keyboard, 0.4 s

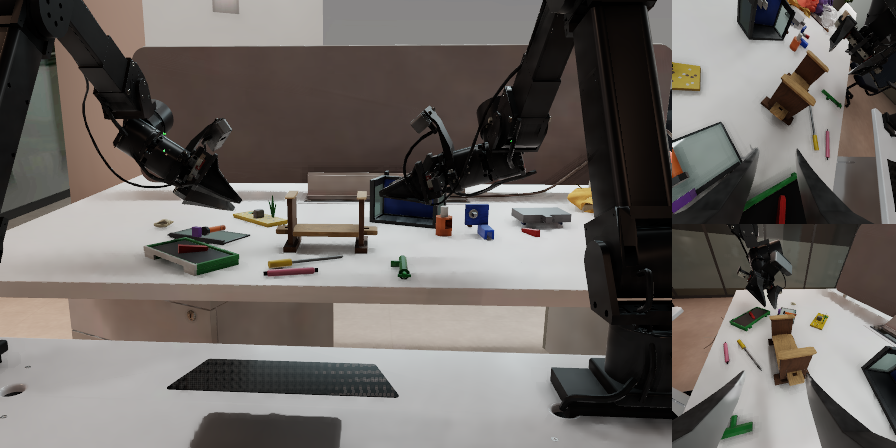R 86 157 899, -92 29 27, 29 1 96, 67. L -169 184 937, 81 58 9, 39 -44 -81, 41. Camera 264, 0 23 97, 100 0 0

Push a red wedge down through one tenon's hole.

R> d10 r39 s35 i1 e12 j5 L> a31 r18 s22 k31 q30 j2 x11
